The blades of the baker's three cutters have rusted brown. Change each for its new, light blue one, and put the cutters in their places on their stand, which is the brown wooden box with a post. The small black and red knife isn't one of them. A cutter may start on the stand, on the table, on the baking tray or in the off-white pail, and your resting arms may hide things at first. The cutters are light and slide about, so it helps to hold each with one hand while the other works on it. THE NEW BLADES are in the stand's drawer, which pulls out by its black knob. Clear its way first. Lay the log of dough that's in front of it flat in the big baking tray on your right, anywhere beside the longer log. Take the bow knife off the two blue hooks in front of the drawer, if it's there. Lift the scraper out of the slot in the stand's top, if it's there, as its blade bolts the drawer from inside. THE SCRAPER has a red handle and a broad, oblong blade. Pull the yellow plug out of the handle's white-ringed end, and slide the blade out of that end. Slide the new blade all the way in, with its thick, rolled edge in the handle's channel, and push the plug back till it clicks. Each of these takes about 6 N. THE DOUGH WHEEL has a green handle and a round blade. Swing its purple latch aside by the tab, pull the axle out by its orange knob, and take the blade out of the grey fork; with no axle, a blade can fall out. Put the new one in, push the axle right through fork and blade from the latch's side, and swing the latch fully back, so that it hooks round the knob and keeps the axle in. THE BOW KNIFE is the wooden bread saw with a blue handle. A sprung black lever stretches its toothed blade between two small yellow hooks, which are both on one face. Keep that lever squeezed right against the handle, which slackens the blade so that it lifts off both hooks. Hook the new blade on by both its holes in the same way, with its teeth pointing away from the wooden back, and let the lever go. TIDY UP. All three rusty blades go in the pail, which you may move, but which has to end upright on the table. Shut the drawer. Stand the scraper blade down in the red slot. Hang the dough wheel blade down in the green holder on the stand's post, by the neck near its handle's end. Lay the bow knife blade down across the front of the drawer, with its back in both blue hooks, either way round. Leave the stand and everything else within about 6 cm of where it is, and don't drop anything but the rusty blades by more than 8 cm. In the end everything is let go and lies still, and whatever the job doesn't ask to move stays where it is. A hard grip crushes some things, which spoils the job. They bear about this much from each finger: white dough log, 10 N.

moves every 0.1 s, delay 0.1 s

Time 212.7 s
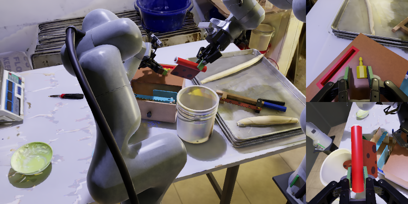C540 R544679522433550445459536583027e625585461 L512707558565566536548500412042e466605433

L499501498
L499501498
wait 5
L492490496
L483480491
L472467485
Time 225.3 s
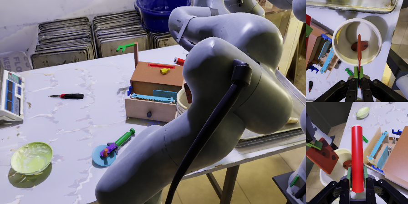C540 R544679522433550445458536583027e625585461 L538673486494600501540503408004e540586366

L503485508
L503486507
L503486506
L503488505
L503492503
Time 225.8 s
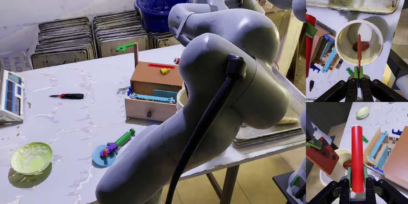C540 R544679522433550445458536583027e625585461 L538670488493600501540504408004e538585368

L502496500
L502499497
L501501497
L500501497
L499502498
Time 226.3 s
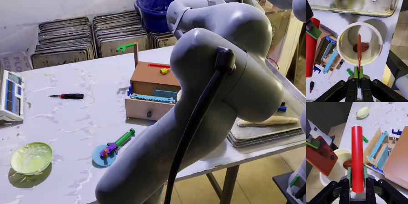C540 R544679522433550445459536583027e625585461 L539668488496600501540503408004e535583369

L498502498
L497502499
L496502499
L496501499
L497501500
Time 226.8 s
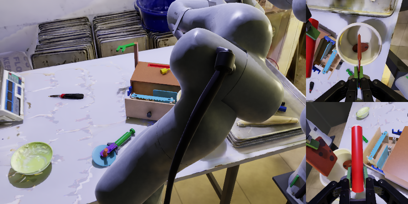C540 R544679522433550445459536583027e625585461 L539669487495600500540502408004e535583369

L498500500
L498499501
L498499501
hold
hold
hold
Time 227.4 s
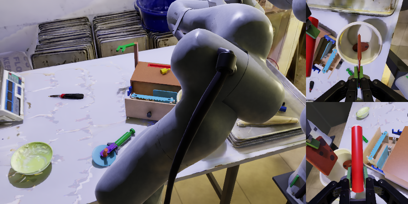C540 R544679522433550445459536583027e625585461 L539669487495600501540503408004e536583368

hold
hold
hold
hold
L501500500500500499536
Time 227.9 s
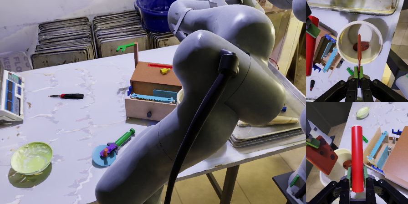C540 R544679522433550445459536583027e625585461 L538669487494600501540504409004e536584368

L501500500500500499536
L501500500500500499535
L502501500500501499522
L502501500500501499510
L502501499
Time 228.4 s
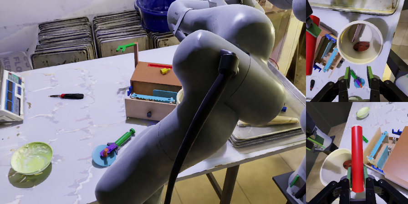C540 R544679522433550445459536583027e625585461 L538669488494600502540504409040e536584368

L502501499
L502501499
hold
hold
hold
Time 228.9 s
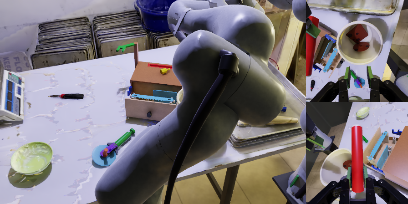C540 R544679522433550445459536583027e625585461 L538669487494600502540504408040e536584368

hold
hold
hold
hold
hold
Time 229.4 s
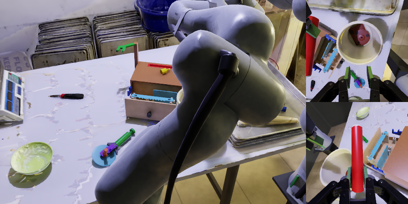C540 R544679522433550445459536583027e625585461 L538669487494600502540504408040e536584368

hold
hold
L488505499499502497486
L475509497498505494486
L451516498497510488488
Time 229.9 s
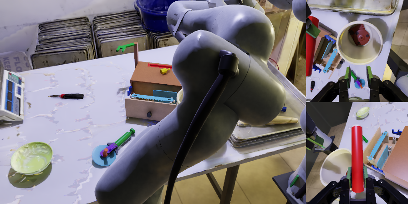C540 R544679522433550445459536583027e625585461 L536669487495600502538503407026e534582369

L435523499496513482500
L427529508495516477500
L428533516494518473500
L438535530494519471500
L445534542495519471500
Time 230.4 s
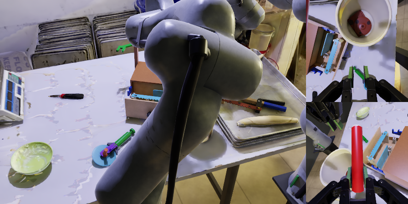C540 R544679522433550445459536583027e625585461 L507678489516599498519495402026e515577378

L459532554497519471500
L470528565499518470500
L484530578502517469500
L491535586503517469500
L502537582503515473500
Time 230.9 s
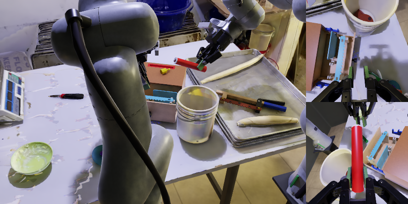C540 R544679522433550445459536583027e625585461 L493691507545589491493493400026e471582403

L509536575502513478500
L509526559502509484500
L506514546502507490500
L497500530501504496500
L491491518
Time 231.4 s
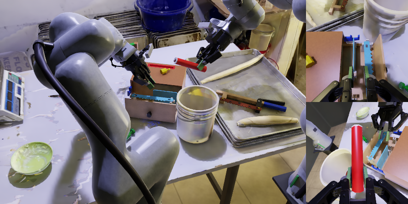C540 R544679522433550445459536583027e625585461 L500705525564576487482498402026e450604424

L487488510
L486489506501502503500
L487491504500501503500
L487492503500501503500
L490493503
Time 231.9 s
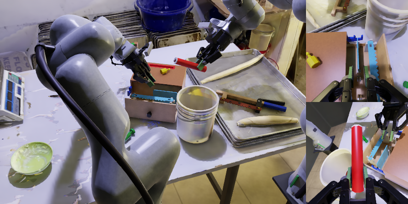C540 R544679522433550445459536583027e625585461 L498704528563576486480499402026e450607426

L494494502
L498497501
hold
hold
hold
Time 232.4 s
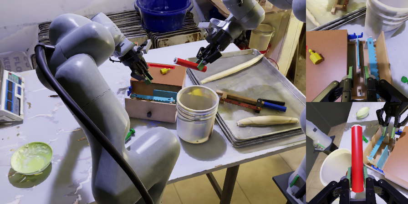C540 R544679522433550445459536583027e625585461 L497702529562577486479498402026e450607426

hold
L501502499
L502502499
L502502499
hold
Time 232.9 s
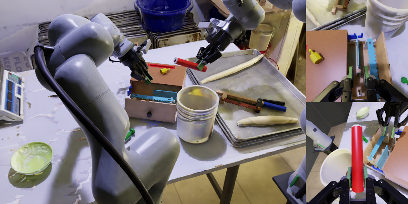C540 R544679522433550445459536583027e625585461 L497702529563576486480498402026e449608426

hold
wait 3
L510507499
L521514498502499501500
L526519498
L527522497
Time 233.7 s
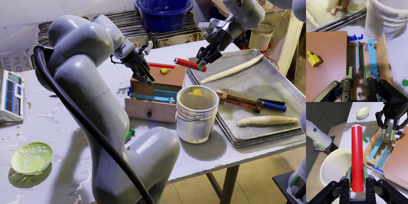C540 R544679522433550445459536583027e625585461 L501705528563576486480499402026e449608426

L523521497
L519520499
L516520501
L514520501
L509516502
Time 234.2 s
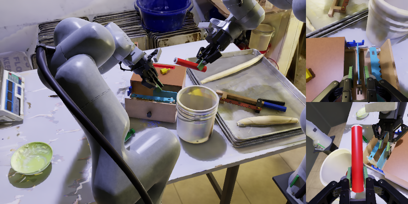C540 R544679522433550445459536583027e625585461 L509711526563576487480499402026e450609427

L504512503
L500508504
L498505505
L498504505
L498504505
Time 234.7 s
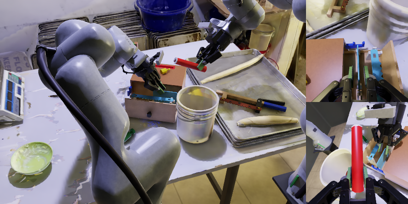C540 R544679522433550445459536583027e625585461 L510713526564576487480500402026e450610428

L499504504
L499502503
L499500503500500501474
L499498502500500501474
L498497501500500500476
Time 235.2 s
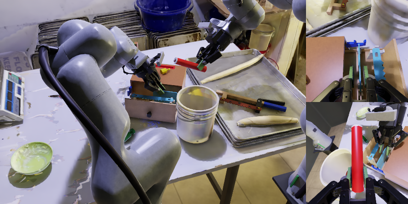C540 R544679522433550445459536583027e625585461 L510715527563577487481500402008e451610429

L499498500500500500492
L498498500
L498498500
L498498500
L499498500
L499498500
L499498500
L499498500
L499498499
L499498499
L499498499
L499498499
L499498499
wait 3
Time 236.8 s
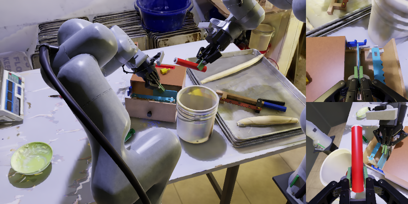C540 R544679522433550445459536583027e625585461 L510714527562577487480500402004e452609429

hold
L500501499500500499523
L500501499500500499523
L500501499500500499522
L503501498500500499509
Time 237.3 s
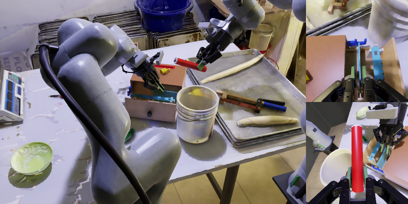C540 R544679522433550445459536583027e625585461 L509714527562578488481500402027e451609429

L505501498
L506501498
L506501498
L506502498
L505502499
L504501500
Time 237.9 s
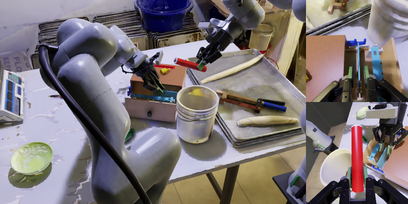C540 R544679522433550445459536583027e625585461 L509714526562577487481499402026e451609428

L502501501
L494493503
L487485505
L479475506
L472467506
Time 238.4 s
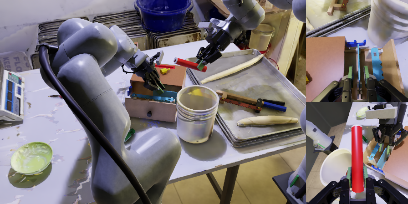C540 R544679522433550445459536583027e625585461 L509712527563577488481500402026e451608428

L472466505
L474470504
L483480503
L490489501
L495495501
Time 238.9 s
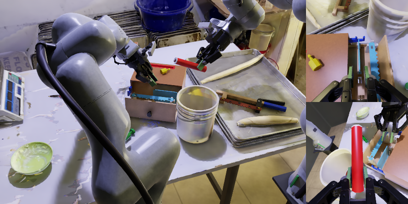C540 R544679522433550445459536583027e625585461 L501704528562577488481500402026e451606425

L497497500
L497497500
L497497500
L496497501
L496497501
L497498501
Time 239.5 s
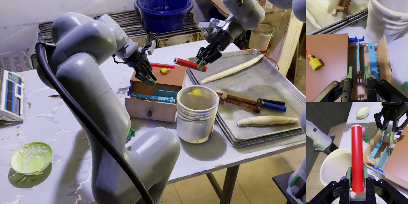C540 R544679522433550445459536583027e625585461 L501703528562577488481500402026e451606425

hold
hold
hold
L502501500
hold
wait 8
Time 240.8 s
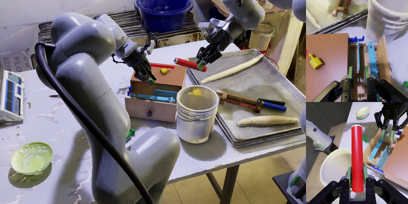C540 R544679522433550445459536583027e625585461 L501703528563577487481500402026e451606426

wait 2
L505508500499500501500
L511516500498500501500
L515521499
L517525499
L516526500
L514525499499499503500
L511523499499499503500
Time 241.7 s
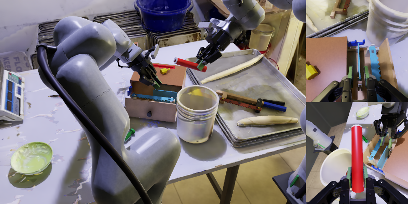C540 R544679522433550445459536583027e625585461 L507708527564575486479499402026e451609428

L510522498499499504500
L505517499499499504500
L502512500499499504500
L499508501500498505500
L497507502500498505500
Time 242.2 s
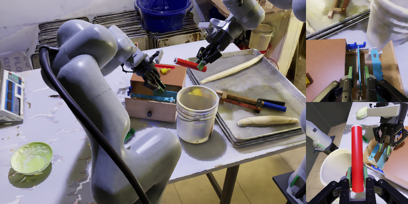C540 R544679522433550445459536583027e625585461 L510713527565574485479499402026e451611430

L497506501500498505500
L497506500499499505500
L497505499499499504500
L497504499500500504500
L496502499500500503474
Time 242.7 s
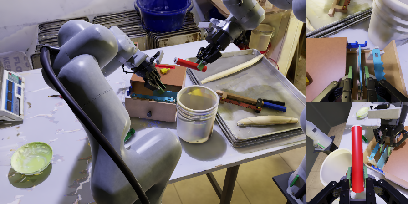C540 R544679522433550445459536583027e625585461 L511714527564576486481498402026e452611430

L496500498500501503474
L497499498500501502476
L498498498500500501492
L498498499
L498499499
